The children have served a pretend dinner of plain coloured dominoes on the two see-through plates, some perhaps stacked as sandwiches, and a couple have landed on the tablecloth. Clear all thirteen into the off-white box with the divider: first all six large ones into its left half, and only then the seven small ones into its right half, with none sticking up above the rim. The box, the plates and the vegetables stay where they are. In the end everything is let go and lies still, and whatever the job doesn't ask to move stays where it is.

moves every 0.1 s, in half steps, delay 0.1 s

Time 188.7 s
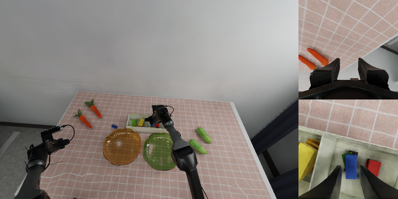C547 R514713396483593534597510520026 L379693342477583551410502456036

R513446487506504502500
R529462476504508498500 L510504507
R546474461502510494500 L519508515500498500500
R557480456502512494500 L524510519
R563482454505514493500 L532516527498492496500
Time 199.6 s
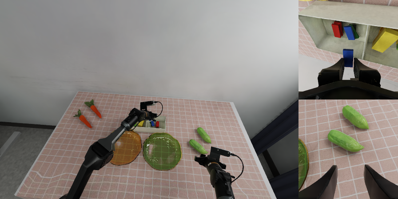C547 R584693326518575564596500474039 L512700399537576553407532519018

L574492502524522497490
L560506500518520498490
L545516502514516500490
L537520503513516502490
L526510501510510500490
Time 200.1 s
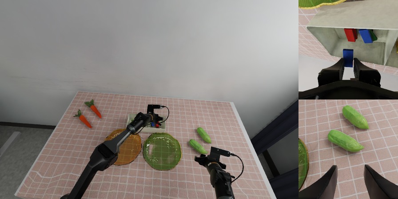C547 R584693326518575564596500474039 L521705399542572555410529532018

L519504501507508500490
L516502499504508501490
L514506497502508501490
L512508496502506501490
L511508495
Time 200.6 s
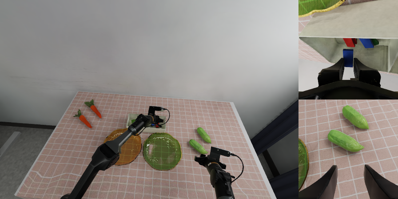C547 R584693326518575564596499474039 L522709400543572554410526536018

L509508497500506500490
L509510497502506501490
L509506497
L509498497501504498505
L508492498
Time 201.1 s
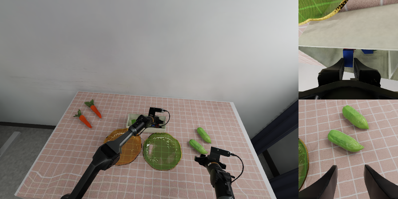C547 R584693326518575564596499474039 L522712399542573553410524537018

L509492497
L509490497
L511488498
L507490500502500497514
L507490500501500498508
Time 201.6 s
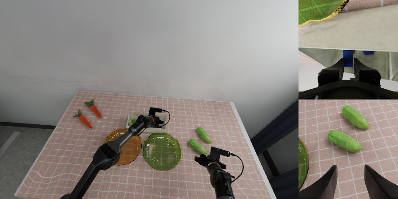C547 R584693326518575564596499474039 L523712399543573553411525538026

L506494499
L504496498
L501502496
L498506496
L498504499
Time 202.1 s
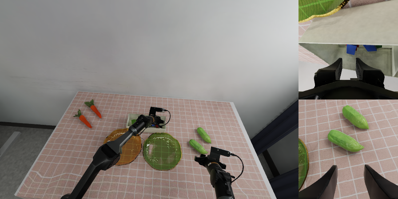C547 R584693326518575564596499474039 L524711399544572553411525539026

L498504499
hold
hold
hold
L496482499502498497500
L491466496505496496500
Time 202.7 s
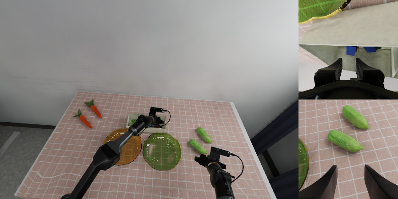C547 R584693326518575564596499474039 L523711399543573553411525538026

L466446482501492498500
L444428472498488499500
L429434466496486499500
L422452466496484499500
L415470468494484501500
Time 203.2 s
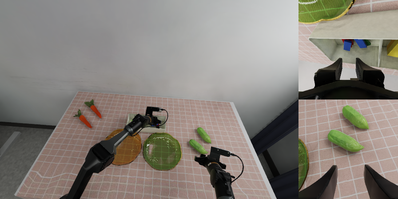C547 R584693326518575564596499474039 L514702392539576552409525531026

L439482483497488501500
L440486481499488502500
L435488475498486503500
L423490467495484504500
L440488481497488501500
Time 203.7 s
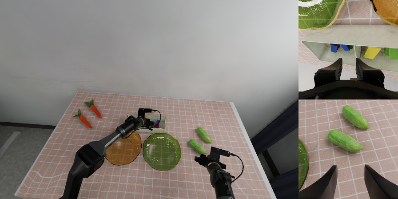C547 R584693326518575564596499474039 L501701385531580551405523522026

L439488480499486502500
L433490474499484502500
L422492466496482502500
L441490479499486502500
L440490478499486502500
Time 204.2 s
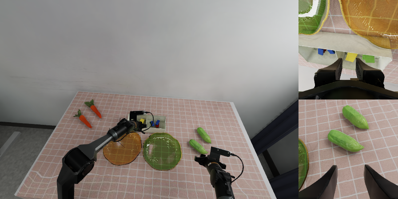C547 R584693326518575564596499474039 L487700378524583551403522510026

L432492473498484503500
L420494465495482504500
L438494477498486503500
L436496473497484505500
L429498466497482505500
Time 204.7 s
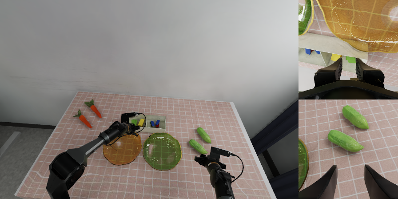C547 R584693326518575564596499474039 L477699373518584551402520502026

L415498458494478505500
L434498472495484504500
L434498472497484505533
L429498466497482505533
L415500458495478507519
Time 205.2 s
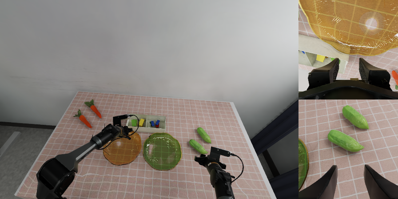C547 R584693326518575564596499474039 L464698366510586550402517490057

L434500469497484505500
L434500469498484506500
L429500466498482506500
L416500457497478508500
L435500468497482505500
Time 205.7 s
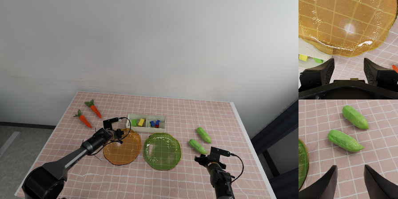C547 R584693326518575564596499474039 L450698359501587549404514477059

L435500468498482506500
L428500463498482506500
L416500457497478508500
L435500468498484506500
L434500465498484506500
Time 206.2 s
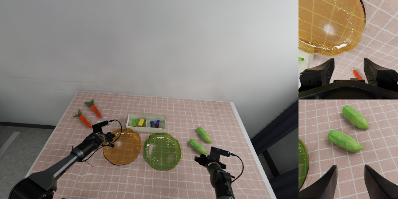C547 R584693326518575564596499474039 L437697352492587548407510466059

L427500462500482507500
L415500454499478509500
L436502466500482507500
L436502466500484507500
L429500461500482507500
